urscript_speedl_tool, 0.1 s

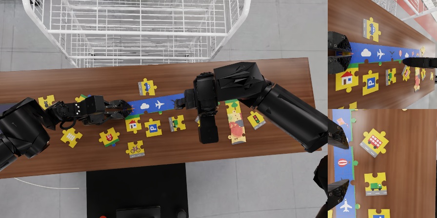R 170 843 120, 3 100 0, -99 3 -12, 62. L -42 870 108, 77 63 13, 17 1 -99, 6. Camera 929, 9 99 12, 100 -9 0

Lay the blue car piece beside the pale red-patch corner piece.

speedl(in_tool([-0.139, 0.213, -0.001, 0.00, 0.02, -0.10]), a=5) # right
rq_move(90) # right
speedl(in_tool([0.000, 0.000, 0.000, 0.00, 0.00, 0.00]), a=5) # left
rq_move(242) # left
